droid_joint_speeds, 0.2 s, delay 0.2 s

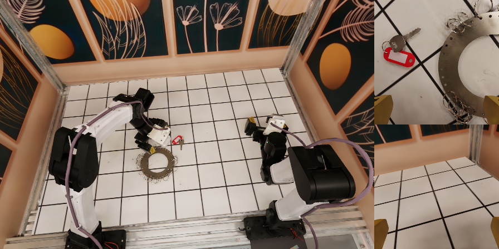R joints -1 91 11 69 10 8, 363 -345 108, 96 -20 -18, -22 -97 -10, 93. L joints -25 117 91 -59 21 100, 339 78 72, -9 -35 -93, -81 57 -14, 77. Camera -97 -19 860, 54 -2 -84, -9 -100 -3

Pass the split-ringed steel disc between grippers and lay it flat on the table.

[0.00, 0.00, 0.00, 0.00, 0.00, 0.00, 0.00, -0.06, 0.11, 0.13, -0.12, -0.05, 0.08, 0.18]
